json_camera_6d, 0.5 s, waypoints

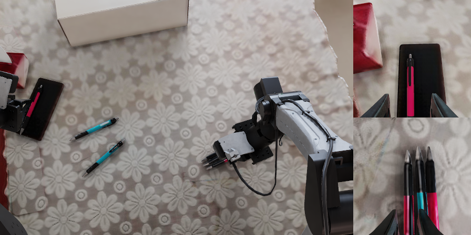R 142 95 934, -45 48 75, -44 -85 28, 20. L -390 -41 920, 20 -40 90, 96 26 -10, 39. Camera 951, 0 -32 -95
{"right": {"position": [0.142, 0.095, 0.934], "rotation": [-0.777, 0.203, -0.595, -0.440, -0.852, 0.283], "gripper": 0.020}, "left": {"position": [-0.390, -0.041, 0.920], "rotation": [0.192, -0.880, -0.435, 0.961, 0.258, -0.096], "gripper": 0.039}}

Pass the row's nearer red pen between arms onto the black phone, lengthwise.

{"right": {"position": [0.146, 0.103, 0.948], "rotation": [-0.781, 0.173, -0.600, -0.439, -0.835, 0.332], "gripper": 0.020}, "left": {"position": [-0.390, -0.041, 0.920], "rotation": [0.192, -0.879, -0.436, 0.961, 0.258, -0.096], "gripper": 0.040}}
